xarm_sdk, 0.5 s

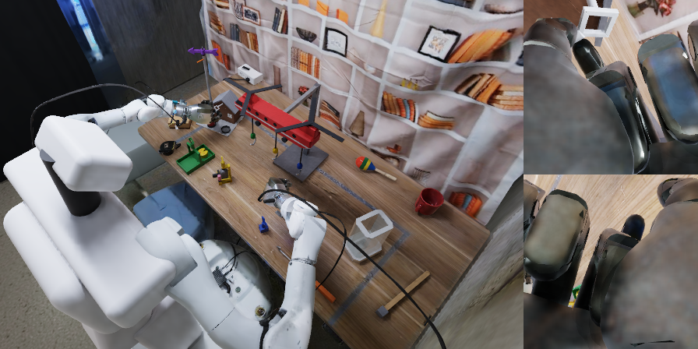R 457 -133 180, 73 11 -67, 6 -99 -10, 21, tips -41 -145 241, -40 -175 241, -18 -139 143, 9 -133 147, 29 -139 138. L 611 440 111, 86 30 -42, 37 -93 9, 4, tips -9 167 227, -12 178 227, 1 151 133, 23 148 131, 42 154 122. Camera -56 -562 1185, 42 43 -80, 72 -70 0
right.set_servo_cartesian([457.5, -133.4, 180.3, -171.5, -47.1, -2.9])
right.set_gripper_position(190)
right.move_thumb(-41.0, -145.4, 240.9)
right.move_index(-39.9, -174.6, 240.7)
right.move_middle(-17.8, -138.6, 143.2)
right.move_ring(9.4, -133.3, 147.4)
right.move_little(29.1, -138.6, 138.4)
left.set_servo_cartesian([610.6, 440.0, 110.8, 168.3, -64.9, 32.1])
left.set_gripper_position(37)
left.move_thumb(-8.8, 167.3, 226.7)
left.move_index(-11.6, 178.4, 226.8)
left.move_middle(1.2, 150.7, 133.0)
left.move_ring(22.8, 147.7, 131.4)
left.move_little(41.7, 153.8, 122.1)

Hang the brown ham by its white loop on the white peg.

right.set_servo_cartesian([457.4, -133.2, 180.3, -171.6, -47.1, -2.8])
right.set_gripper_position(211)
right.move_thumb(-40.7, -146.2, 240.6)
right.move_index(-39.8, -173.9, 240.4)
right.move_ring(9.4, -133.4, 147.3)
left.set_servo_cartesian([629.1, 447.0, 106.1, 167.5, -65.1, 32.9])
left.set_gripper_position(0)
left.move_thumb(-8.9, 167.1, 226.8)
left.move_index(-11.6, 178.3, 226.7)
